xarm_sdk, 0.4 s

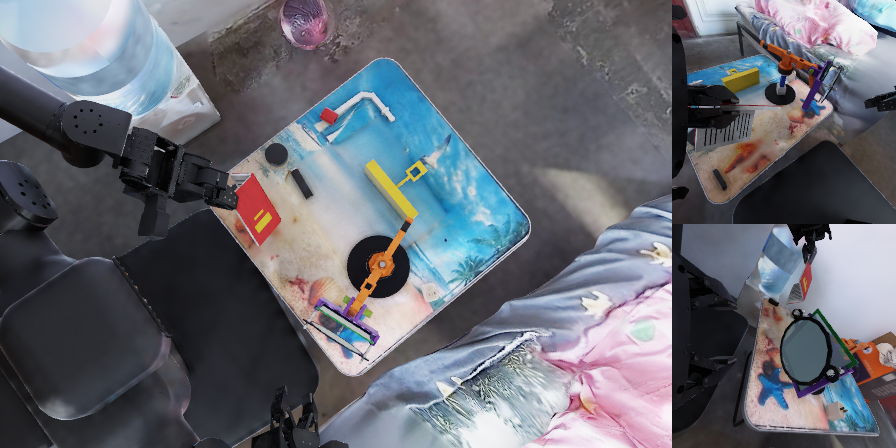R 127 -247 149, 50 71 -49, 37 -69 -62, 59. L 272 128 258, 32 -59 -74, -62 46 -64, 8. Camera 313 -153 1497, 7 9 -99, 78 -62 0
right.set_servo_cartesian([126.6, -246.6, 149.4, -128.6, -37.5, -9.0])
right.set_gripper_position(478)
left.set_servo_cartesian([271.7, 128.3, 257.5, -139.3, -12.9, -137.0])
left.set_gripper_position(64)

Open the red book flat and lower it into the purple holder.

right.set_servo_cartesian([126.6, -246.4, 149.6, -128.5, -37.5, -8.9])
right.set_gripper_position(487)
left.set_servo_cartesian([273.1, 114.2, 273.5, -135.4, -19.9, -133.9])
left.set_gripper_position(0)
